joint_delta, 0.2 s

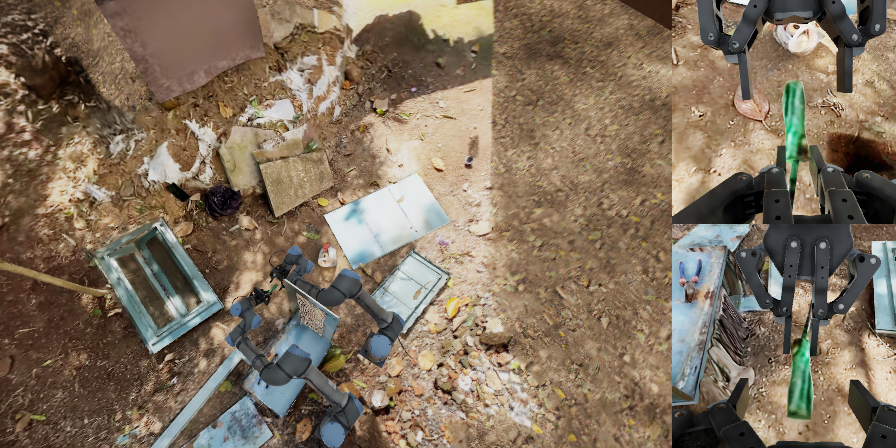R joints -95 -144 -74 -48 140 -87, 764 -239 308, 9 76 -64, 99 -13 0, 80. L joints -98 -154 -50 -69 47 93, 775 -183 295, -14 -67 -73, -98 19 1, 21. Camera 129 15 2518, 22 -35 -91, -85 -53 0

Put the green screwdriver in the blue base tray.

R496503505487500494508 L500500500500500500479
